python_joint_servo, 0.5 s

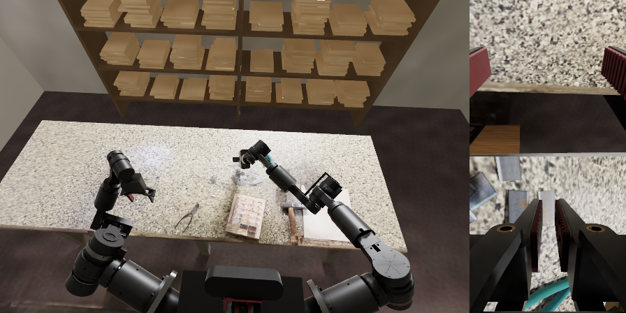R joints -23 92 64 -41 17 66 -50, 692 23 62, 54 11 -84, 83 11 55, 11. L joints 51 71 -96 -112 -48 143 -50, 366 480 151, -3 2 -100, 4 -100 -2, 86. Camera -91 16 1249, 56 3 -83, 6 -100 0
right.servo_j([-0.398, 1.608, 1.109, -0.720, 0.298, 1.149, -0.870])
right.gripper.move(0.011)
left.servo_j([0.894, 1.235, -1.676, -1.956, -0.842, 2.499, -0.872])
left.gripper.move(0.086)

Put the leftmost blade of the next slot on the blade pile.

right.servo_j([-0.467, 1.565, 1.019, -1.083, 0.533, 1.477, -0.504])
